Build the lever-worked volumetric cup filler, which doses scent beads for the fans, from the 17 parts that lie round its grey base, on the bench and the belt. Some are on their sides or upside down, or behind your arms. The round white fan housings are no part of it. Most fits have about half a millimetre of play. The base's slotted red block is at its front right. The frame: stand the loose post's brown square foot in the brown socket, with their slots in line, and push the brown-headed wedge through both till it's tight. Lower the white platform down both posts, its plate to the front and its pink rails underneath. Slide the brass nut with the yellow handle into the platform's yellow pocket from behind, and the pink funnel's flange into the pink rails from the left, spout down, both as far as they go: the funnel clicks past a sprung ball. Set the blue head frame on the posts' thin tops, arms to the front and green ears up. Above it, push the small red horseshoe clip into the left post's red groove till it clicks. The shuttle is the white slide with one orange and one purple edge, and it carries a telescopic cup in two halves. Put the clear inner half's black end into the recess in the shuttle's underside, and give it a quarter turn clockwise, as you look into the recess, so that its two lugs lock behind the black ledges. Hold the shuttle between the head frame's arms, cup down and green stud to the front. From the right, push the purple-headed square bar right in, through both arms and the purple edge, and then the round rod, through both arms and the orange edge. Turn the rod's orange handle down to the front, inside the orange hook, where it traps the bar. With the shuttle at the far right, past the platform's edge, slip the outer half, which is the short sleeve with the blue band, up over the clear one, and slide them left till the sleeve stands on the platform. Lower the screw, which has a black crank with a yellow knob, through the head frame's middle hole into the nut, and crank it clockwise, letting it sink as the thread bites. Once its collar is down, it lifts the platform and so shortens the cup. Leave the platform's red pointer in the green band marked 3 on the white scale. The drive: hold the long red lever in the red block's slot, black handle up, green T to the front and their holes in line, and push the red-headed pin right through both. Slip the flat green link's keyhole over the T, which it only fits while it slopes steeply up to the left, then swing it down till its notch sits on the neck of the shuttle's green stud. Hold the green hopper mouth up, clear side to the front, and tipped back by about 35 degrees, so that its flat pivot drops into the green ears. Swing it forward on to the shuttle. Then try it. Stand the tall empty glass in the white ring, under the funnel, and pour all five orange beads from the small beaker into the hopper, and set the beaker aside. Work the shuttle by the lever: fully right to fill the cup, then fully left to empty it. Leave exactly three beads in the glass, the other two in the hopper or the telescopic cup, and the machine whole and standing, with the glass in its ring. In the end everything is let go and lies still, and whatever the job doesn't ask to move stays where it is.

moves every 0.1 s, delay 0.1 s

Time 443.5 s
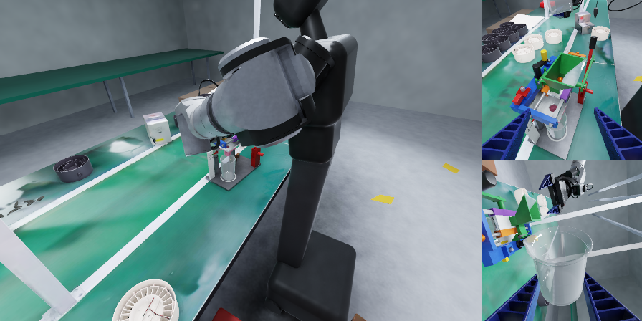C534 R502574506455503411477403508051e598557549 L488586434524537590597500474083e506522327

R514521517490506485490
R516523515490506485490
R516524515490507485490
R517525513490507485490
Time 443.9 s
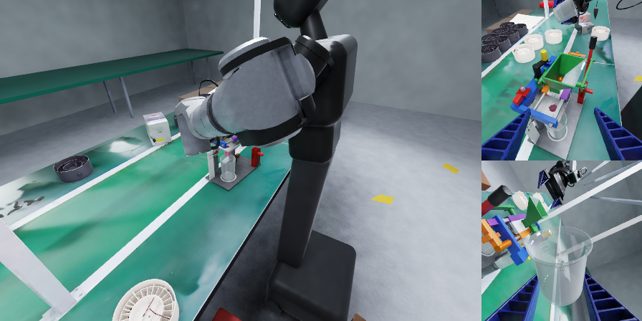C534 R508584514447501415456414526051e605556548 L488586434524537590597500474083e506522327

R517526511490507486490
R518528509490508486490
R519529508490508486490
R521529505490507486490
